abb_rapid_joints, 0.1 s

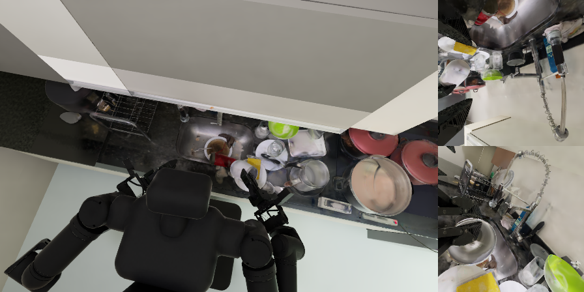R joints 69 -20 -33 -152 -83 31 13, 254 -183 402, 76 56 -32, 13 -61 -78, 7. L joints 74 33 16 -154 99 16 -5, 239 104 419, 74 -64 -21, 6 -26 96, 95. Camera 60 -113 1340, 29 6 -95, 20 -98 0
T_ROB_R: MoveAbsJ [69.0,-20.5,-33.2,-152.4,-83.0,31.4,12.6], vmax, fine, tool0;
T_ROB_R: g_MoveTo 7.1;
T_ROB_L: MoveAbsJ [74.4,33.0,16.4,-154.4,99.0,15.6,-5.4], vmax, fine, tool0;
T_ROB_L: g_MoveTo 94.6;

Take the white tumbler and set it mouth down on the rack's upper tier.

T_ROB_R: MoveAbsJ [63.9,-22.6,-24.0,-148.9,-80.4,29.1,20.1], vmax, fine, tool0;
T_ROB_R: g_MoveTo 0.0;
T_ROB_L: MoveAbsJ [71.5,35.6,13.8,-151.3,108.3,17.6,-6.9], vmax, fine, tool0;
